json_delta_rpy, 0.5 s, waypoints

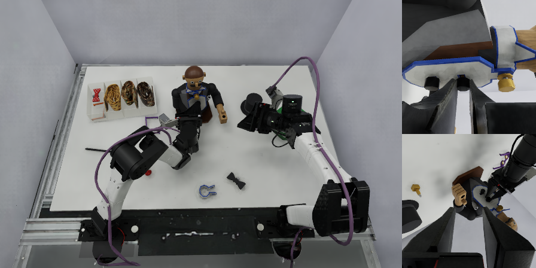R 326 -172 172, 58 62 -53, -28 76 59, 41. L 443 2 131, 100 7 4, -4 -1 100, 15. Camera -170 17 962, 50 -3 -87, -2 -100 3

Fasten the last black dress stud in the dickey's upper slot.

{"right": {"position": {"x": 0.0, "y": 0.0, "z": -0.1}, "grip": 0.44}, "left": {"position": {"x": -3.2, "y": 7.5, "z": -1.5}, "rotation": {"roll": -0.5, "pitch": 0.2, "yaw": 0.9}, "grip": 0.00}}
